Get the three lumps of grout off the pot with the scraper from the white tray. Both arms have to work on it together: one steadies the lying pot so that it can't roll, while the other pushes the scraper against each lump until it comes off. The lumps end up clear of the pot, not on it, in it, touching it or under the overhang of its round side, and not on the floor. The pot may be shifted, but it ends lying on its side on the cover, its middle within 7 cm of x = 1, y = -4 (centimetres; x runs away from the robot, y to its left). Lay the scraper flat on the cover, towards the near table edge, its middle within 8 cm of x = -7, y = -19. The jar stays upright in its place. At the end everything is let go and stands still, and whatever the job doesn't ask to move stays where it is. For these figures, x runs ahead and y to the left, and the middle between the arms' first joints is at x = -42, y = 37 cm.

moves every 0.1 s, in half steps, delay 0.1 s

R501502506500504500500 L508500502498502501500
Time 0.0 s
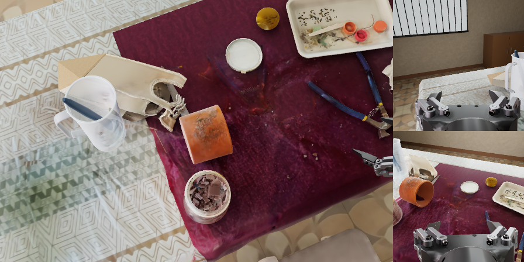C570 R588719329443560557571501571090e639686199 L400713284489527596599504510090e444723135

R501502515498510500500 L516500504496504501500
R495504519498514500494e509474504 L525498506495508503500e460460480
R492504523500514500494e511462505 L529498509495510503500e448446475
R495508519496514499500 L531504508491510504500
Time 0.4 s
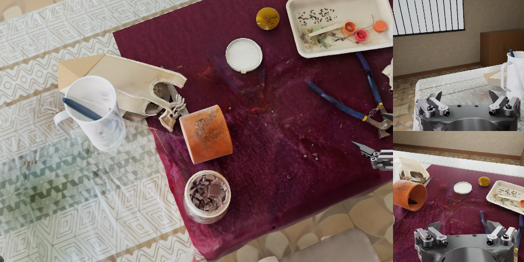C570 R588720333449560562578501563085e640685200 L404713285493530595600505506090e439719133

R495506521496514499500 L529500507493508504500
R493504521498512500494e509478513 L529496507493508504494e456454487
R493504521500512500495e512464511 L529498507493510502494e446440485
R498508518499512498500 L532502506493510504500
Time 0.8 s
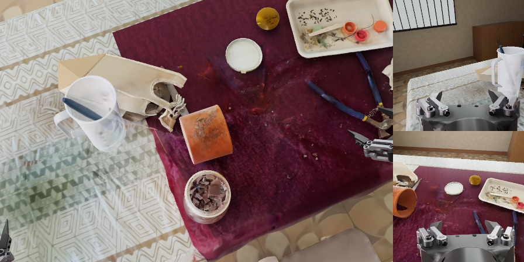C570 R588721338456561566584502554080e642681203 L410713287498534594600508499086e430711132

R495506519498512500500 L529502507493508504500
R493504519498512501500e512476519 L531498508493510504500e452450501
R492502515498510500500e513458515 L525496506493508502500e451440496
R497506514499510498494 L524502504493508502500
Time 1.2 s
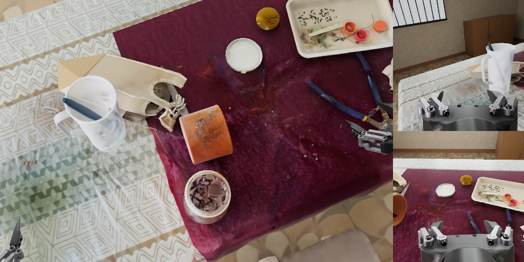C570 R588722342463563569589503546080e644677206 L416713288503539592599510493085e422703132

R496504517498510500494 L527502507493508504500
R493506519498512500500e512472526 L529500507493508504500e454450509
R495504521500512500500e512460528 L533496508493510502500e451438508
R496508517498512500500 L532500506493510504500
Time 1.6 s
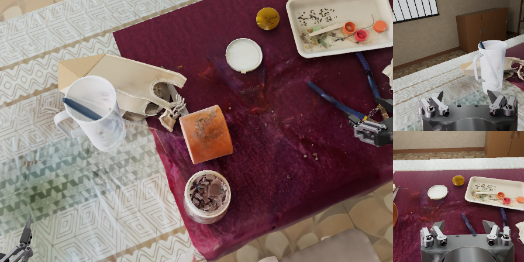C570 R588723346469563571593503537074e646673210 L421713289508544590598511486085e414695133

R498504516498510500500 L523500506495508505500
R492504515498510500495e509466529 L525500506493508502494e466458514
R496504517498512500495e510454535 L527498507493508502494e460448519
R496508517497512497500 L529498507493510504500
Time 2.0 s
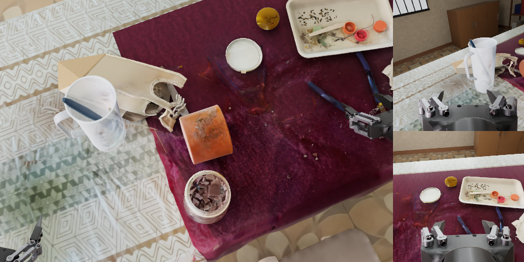C570 R588724350476564573596503529070e648669216 L426713291511548587597512480080e407687137

R497506520498512500500 L529500507493510504500
R493502521500512500500 L527498507493508504500
R496504516500510500500e505482532 L523496506495506503500e472462522
R492504515498508500494e504480534 L525496508495508503500e471456524
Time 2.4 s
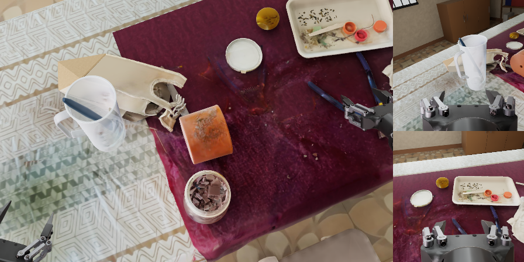C570 R588725354483565574598503520070e649666224 L431713292515552584596513474079e400681142

R498506518496512499494 L527502507493510504500
R496504524498514500500 L527500507493510504500
R499504522500514500500 L527498509493508502500
R497504522500512500500 L526496511495508503500
